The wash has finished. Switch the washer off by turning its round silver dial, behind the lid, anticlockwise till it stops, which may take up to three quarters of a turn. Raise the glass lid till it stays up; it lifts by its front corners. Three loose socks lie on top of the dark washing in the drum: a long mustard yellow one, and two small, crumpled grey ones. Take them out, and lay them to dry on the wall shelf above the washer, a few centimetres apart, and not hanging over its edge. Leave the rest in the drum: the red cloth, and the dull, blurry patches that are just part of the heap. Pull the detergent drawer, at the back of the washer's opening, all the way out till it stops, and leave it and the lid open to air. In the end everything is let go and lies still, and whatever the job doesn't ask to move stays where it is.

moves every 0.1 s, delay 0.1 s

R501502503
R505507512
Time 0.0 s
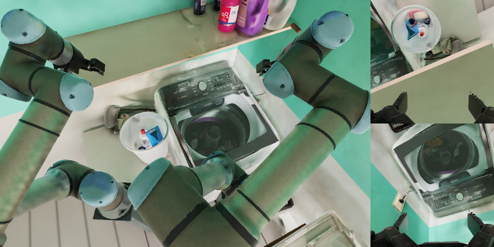C558 R576639388502587549400501503088 L411642394502588547400500506088

R510516525499500502500
R514527540498499503500
R514539551498499504500
R510551561498499504500
R504563567498499505500
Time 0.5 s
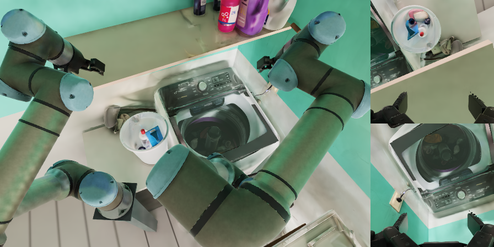C558 R581647400499588548400498502088 L411642394502588547400500506088

R495575571497499505500
R485586571497499505500
R473595566496499504500
R463601558496499504500
R453605548496499504500
